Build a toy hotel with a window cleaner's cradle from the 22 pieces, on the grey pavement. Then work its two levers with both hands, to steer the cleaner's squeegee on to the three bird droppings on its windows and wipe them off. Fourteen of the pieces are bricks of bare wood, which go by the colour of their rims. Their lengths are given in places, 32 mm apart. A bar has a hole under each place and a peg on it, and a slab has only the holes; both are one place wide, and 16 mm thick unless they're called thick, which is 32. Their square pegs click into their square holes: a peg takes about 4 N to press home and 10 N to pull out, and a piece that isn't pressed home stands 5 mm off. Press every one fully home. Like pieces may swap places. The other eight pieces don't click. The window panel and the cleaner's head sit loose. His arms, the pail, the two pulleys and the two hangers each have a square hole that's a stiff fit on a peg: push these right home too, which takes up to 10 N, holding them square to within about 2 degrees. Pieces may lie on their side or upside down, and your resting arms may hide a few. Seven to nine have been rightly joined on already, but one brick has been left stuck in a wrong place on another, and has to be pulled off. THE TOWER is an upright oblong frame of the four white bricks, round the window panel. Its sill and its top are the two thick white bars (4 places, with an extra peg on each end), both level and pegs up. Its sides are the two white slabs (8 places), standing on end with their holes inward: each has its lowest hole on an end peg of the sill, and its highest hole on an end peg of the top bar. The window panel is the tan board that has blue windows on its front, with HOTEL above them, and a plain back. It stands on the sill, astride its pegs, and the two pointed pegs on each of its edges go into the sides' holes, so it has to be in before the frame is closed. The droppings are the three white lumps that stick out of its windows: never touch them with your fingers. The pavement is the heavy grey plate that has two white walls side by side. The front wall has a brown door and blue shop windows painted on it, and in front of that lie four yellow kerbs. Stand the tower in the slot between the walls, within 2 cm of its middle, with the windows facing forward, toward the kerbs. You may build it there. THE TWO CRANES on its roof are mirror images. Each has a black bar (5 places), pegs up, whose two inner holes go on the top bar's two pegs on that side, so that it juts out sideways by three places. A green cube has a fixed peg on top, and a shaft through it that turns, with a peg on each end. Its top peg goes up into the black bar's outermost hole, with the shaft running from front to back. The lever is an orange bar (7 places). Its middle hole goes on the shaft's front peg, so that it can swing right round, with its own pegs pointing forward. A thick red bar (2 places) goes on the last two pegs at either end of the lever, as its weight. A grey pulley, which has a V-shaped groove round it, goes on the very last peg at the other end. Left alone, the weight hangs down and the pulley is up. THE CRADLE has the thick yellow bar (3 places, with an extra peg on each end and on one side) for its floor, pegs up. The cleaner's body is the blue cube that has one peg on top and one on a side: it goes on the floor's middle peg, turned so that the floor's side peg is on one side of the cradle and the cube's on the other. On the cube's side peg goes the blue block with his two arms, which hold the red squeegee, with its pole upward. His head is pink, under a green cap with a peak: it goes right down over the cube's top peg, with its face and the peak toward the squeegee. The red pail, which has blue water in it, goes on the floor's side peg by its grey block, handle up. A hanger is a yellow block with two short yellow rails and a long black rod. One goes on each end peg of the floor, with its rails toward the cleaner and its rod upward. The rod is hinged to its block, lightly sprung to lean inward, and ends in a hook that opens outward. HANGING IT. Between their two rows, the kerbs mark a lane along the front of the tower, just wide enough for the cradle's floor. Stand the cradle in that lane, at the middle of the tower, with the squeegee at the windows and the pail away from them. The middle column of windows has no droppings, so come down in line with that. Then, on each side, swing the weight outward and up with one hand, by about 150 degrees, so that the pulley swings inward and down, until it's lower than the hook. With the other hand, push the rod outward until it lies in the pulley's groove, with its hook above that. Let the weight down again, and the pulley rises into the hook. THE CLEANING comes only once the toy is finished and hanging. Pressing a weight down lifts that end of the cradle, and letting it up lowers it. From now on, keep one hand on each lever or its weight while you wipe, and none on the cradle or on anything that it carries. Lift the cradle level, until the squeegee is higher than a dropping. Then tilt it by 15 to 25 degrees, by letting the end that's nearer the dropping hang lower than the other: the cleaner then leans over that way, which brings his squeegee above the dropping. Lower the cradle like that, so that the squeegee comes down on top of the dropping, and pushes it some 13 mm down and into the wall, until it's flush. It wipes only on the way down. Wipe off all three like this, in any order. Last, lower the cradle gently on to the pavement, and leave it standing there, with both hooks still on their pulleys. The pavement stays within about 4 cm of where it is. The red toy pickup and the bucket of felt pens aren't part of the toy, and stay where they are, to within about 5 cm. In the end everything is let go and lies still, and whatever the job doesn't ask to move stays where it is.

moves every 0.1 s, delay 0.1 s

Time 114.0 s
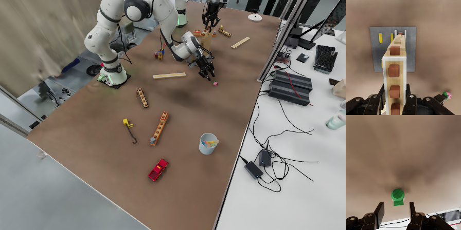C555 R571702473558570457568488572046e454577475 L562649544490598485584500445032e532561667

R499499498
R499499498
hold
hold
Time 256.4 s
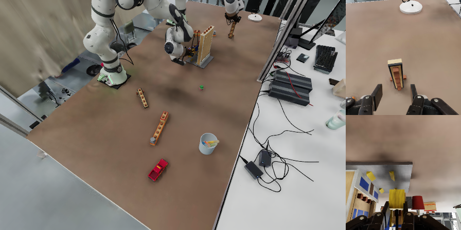C555 R533695543545558568416500555026e442563478 L634669624538572558583500445050e551563674

L499516513502490500500
L499516511502490500500
L498517510502490500500
L496517510502491500500
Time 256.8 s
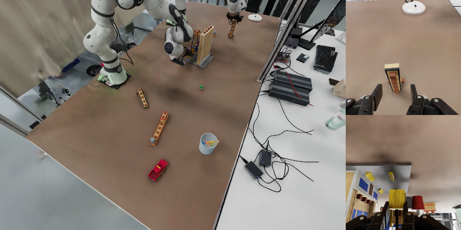C555 R532695543545558568416500555026e442563478 L637669625537572559586499448050e552564674

L493516510502492500500
L490516510503493501500
L488516510503494501500
L488516510503494501500
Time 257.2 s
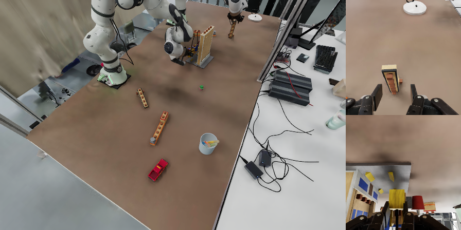C555 R532695543545558568417500555026e442563478 L638669625536572559587498450050e553565673

L488516510503494501500
L490514508503495501500
L493510505502497501500
L496504503
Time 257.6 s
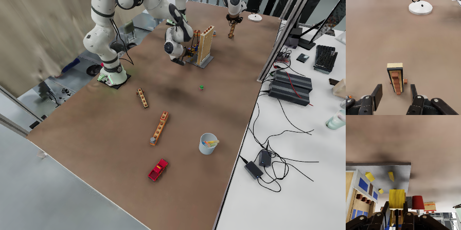C555 R532695543545558568417499555026e442563478 L635673628532571563589500454050e553567672

hold
L500497500
L500497499
L500498500
